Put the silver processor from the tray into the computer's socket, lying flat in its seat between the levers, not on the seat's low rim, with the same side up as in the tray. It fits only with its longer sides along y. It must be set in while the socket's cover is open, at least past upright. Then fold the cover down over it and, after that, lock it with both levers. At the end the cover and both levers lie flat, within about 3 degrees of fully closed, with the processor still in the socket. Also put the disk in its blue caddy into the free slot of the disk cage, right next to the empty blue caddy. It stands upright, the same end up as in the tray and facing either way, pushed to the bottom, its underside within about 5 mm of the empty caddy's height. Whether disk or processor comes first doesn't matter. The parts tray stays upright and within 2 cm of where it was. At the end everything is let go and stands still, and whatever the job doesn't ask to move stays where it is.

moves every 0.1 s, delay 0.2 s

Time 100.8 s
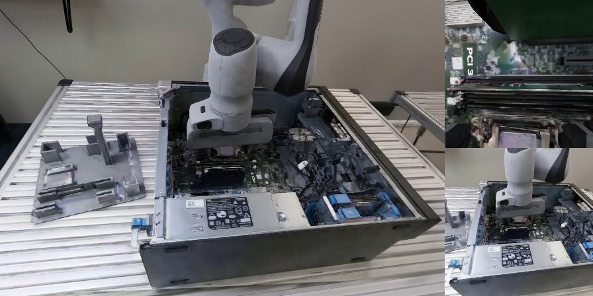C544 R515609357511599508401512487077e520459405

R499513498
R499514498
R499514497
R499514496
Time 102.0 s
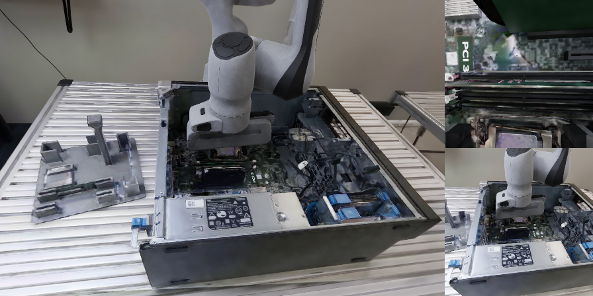C544 R515611357510599508402511487077e520460402

R500502496
R500500497
R500488498
R500477498
R498467501500500504500
R498459505500501506500
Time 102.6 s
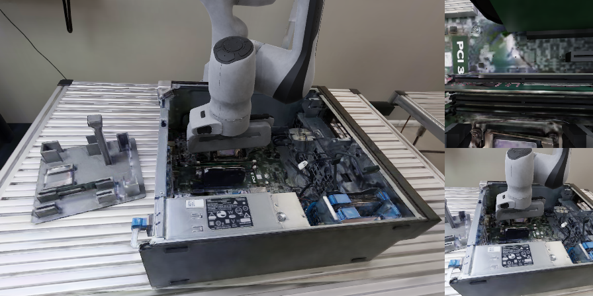C544 R515612357509599508402510486076e520461402

R499455513501501509500
R500455523501501510500
R498459530501502511500
R496464534501502511500
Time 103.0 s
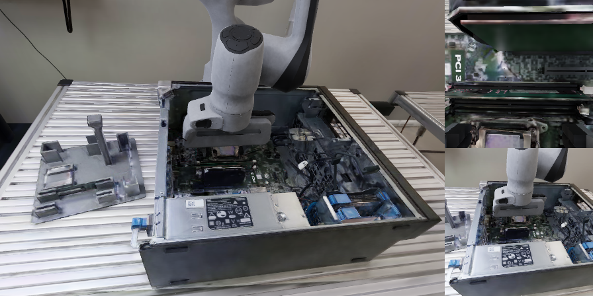C544 R511604354498600508401500485076e519457409

R494472535501502511500
R492478534501502511500
R489485533501503511500
R486489533500503512500
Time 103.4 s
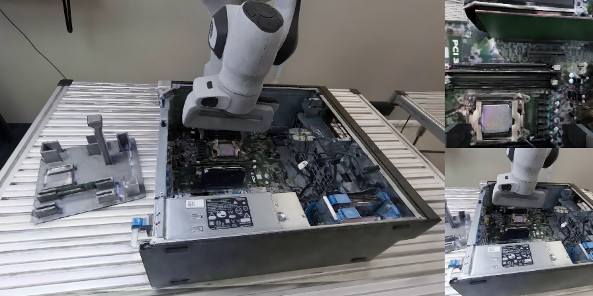C544 R508597360485598509402486485076e514452419

R483493532500503512500
R483495530500502511500
R486495527500502510500
R489496522499502508500
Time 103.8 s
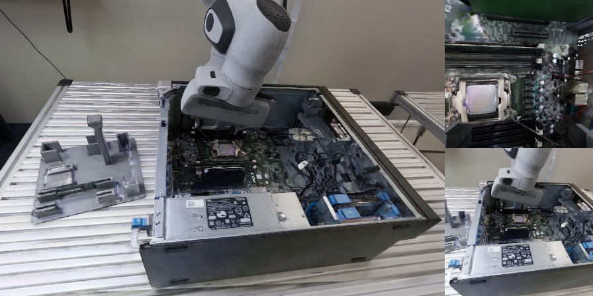C544 R504596366473596511404475486076e512451423

R492497518498502506500
R493498516498501505500
R493500515498501505500
R493501515499501505500
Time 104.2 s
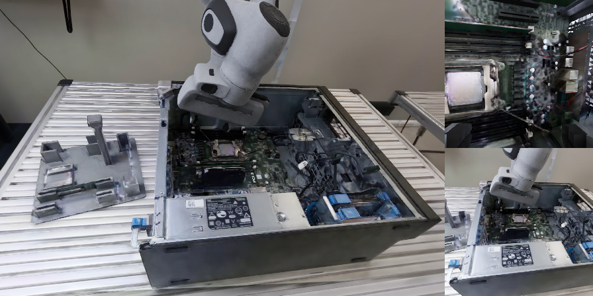C544 R501597369467594512406469486076e511451423

R492503515499502505500
R494502513499502504500
R495502511499501504500
R496501510499501503500
